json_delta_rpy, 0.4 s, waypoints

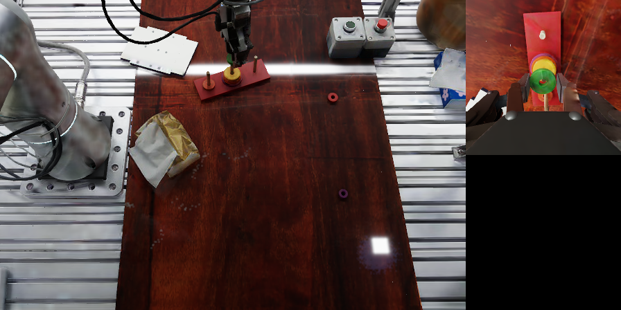R 359 196 97, 0 0 -100, 31 -95 0, 35. Camera 360 -353 847, -1 38 -93, 100 0 0

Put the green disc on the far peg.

{"arm": {"position": {"x": 31.1, "y": 12.6, "z": 0.0}, "rotation": {"roll": 0.2, "pitch": -0.3, "yaw": 0.1}, "grip": 0.00}}
